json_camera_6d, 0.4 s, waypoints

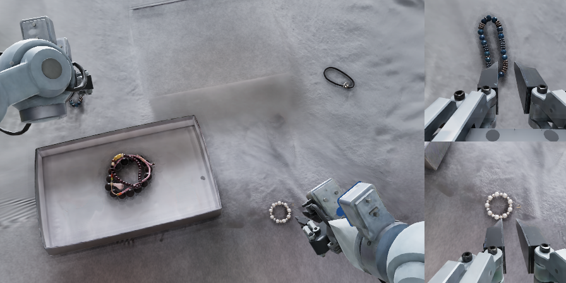R 153 127 798, -30 -3 95, 80 -55 24, 15. L -262 -97 907, -11 -4 99, 97 -20 10, 17. Camera 862, 2 -38 -92
{"right": {"position": [0.153, 0.127, 0.798], "rotation": [-0.512, -0.838, -0.190, 0.804, -0.545, 0.237], "gripper": 0.015}, "left": {"position": [-0.262, -0.097, 0.907], "rotation": [-0.195, -0.979, -0.058, 0.974, -0.200, 0.102], "gripper": 0.017}}

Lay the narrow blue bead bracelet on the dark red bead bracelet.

{"right": {"position": [0.286, 0.174, 0.794], "rotation": [-0.486, -0.846, -0.218, 0.817, -0.529, 0.230], "gripper": 0.015}, "left": {"position": [-0.262, -0.098, 0.907], "rotation": [-0.196, -0.979, -0.060, 0.974, -0.202, 0.102], "gripper": 0.018}}
